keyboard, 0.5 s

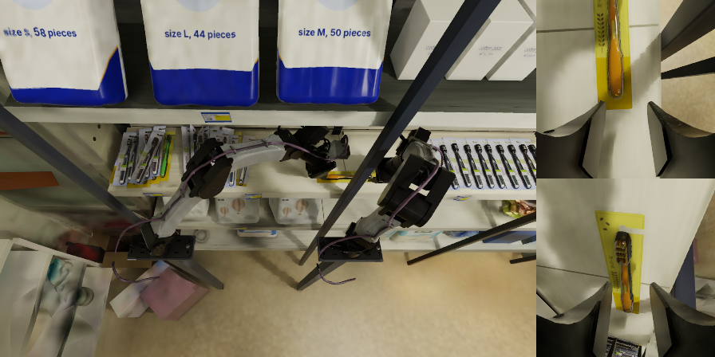R 389 840 454, -1 97 23, -1 23 -97, 38. L 212 820 457, 75 67 -2, -2 -1 -100, 42. Camera 898, 1 89 46, 100 -2 0

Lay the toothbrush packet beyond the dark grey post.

R> d3 f14 w10 q1 L> a61 r7 w2 q9
